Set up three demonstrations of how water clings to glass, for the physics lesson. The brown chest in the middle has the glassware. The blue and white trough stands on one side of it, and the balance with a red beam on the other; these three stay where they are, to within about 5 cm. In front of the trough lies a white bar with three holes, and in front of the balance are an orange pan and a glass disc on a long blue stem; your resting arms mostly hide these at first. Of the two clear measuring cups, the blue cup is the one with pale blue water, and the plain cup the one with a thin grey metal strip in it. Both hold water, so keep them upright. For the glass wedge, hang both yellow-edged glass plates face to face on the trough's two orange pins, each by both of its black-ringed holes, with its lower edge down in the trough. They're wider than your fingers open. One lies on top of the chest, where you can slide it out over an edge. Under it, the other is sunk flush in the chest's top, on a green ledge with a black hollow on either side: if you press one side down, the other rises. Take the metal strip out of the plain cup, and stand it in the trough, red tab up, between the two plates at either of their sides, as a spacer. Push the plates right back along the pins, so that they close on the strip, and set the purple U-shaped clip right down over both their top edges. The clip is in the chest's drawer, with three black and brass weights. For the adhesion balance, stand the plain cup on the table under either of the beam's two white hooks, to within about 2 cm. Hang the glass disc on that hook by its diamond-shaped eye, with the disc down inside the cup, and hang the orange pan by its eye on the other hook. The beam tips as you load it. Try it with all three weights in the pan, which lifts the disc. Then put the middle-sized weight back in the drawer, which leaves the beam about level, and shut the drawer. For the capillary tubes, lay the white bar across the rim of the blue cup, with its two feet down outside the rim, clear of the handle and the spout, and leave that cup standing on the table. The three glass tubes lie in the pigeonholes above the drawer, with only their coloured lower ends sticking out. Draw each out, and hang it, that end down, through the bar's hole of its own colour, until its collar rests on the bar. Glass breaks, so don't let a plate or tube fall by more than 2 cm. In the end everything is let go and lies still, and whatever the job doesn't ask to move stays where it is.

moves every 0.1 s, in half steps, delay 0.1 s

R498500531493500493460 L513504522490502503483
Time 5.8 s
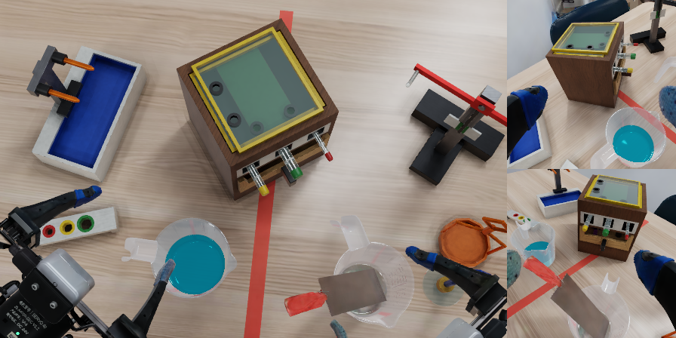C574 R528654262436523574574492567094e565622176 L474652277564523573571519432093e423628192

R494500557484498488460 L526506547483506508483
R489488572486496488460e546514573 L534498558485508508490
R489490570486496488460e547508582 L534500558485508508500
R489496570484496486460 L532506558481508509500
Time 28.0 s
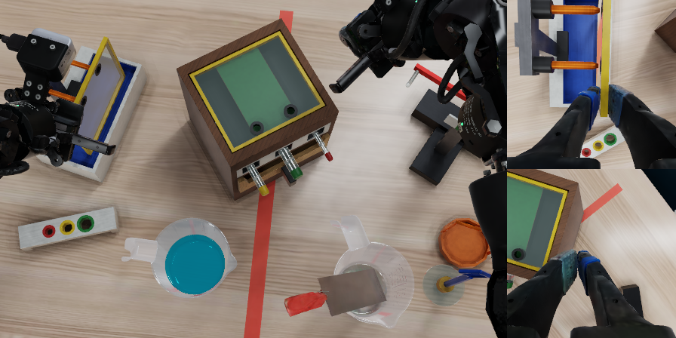C574 R526653328460583539570499572000e555613254 L449675314516587547594501467005e422632240

L477500507
L471500510
L469498512
L475496509
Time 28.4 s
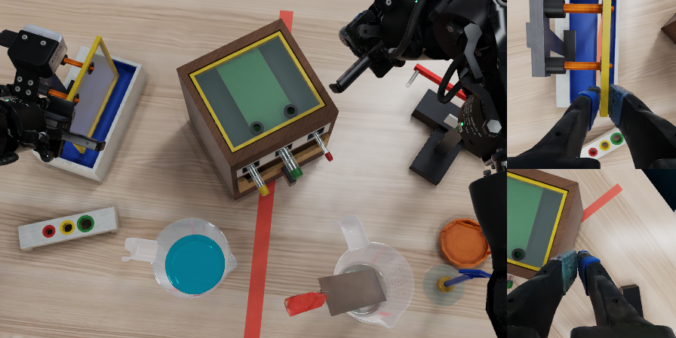C574 R526653328460583539570499572000e555613254 L445676315515588546594501467005e422631240

L481498507
L481498507
L483498506
L483498508
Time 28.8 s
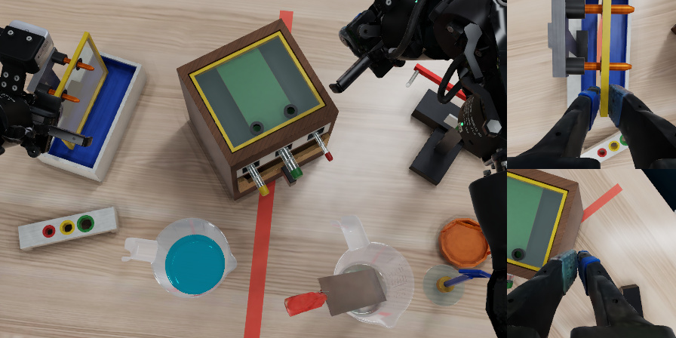C574 R526653328460583539570499572000e555613254 L442676317515588546594501467005e421630241

L487496506
L492496503
L496496503
L496498503
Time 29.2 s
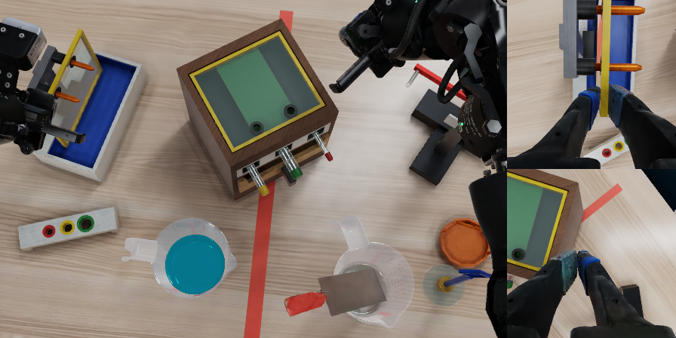C574 R526653328460583539570499572000e555613254 L441676317515588546594501467005e421630241

L496498503
L498498502
L498498500
hold
L498498500500500498516
L500498500500500500516
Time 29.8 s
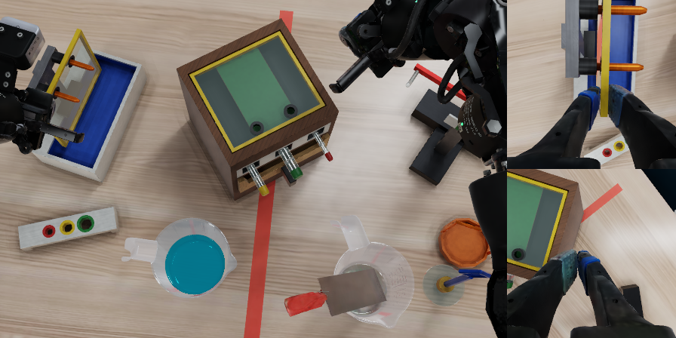C574 R526653328460583539570499572000e555613254 L441675317516587547594500467008e421630241

L498502498498500500512
L499506494
L499506496
L499504496
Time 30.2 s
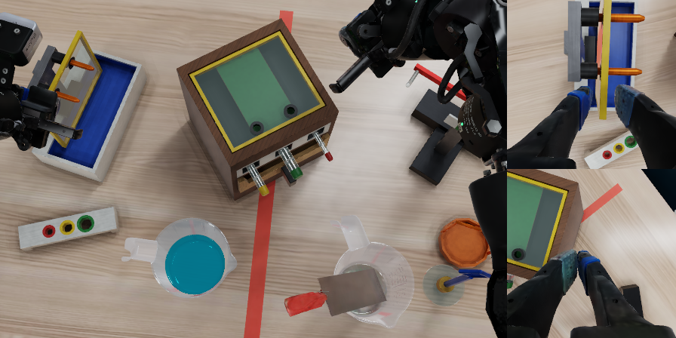C574 R526653328460583539570499572000e555613254 L441675318516587547595500468020e421630241

L500504498
hold
hold
hold
hold
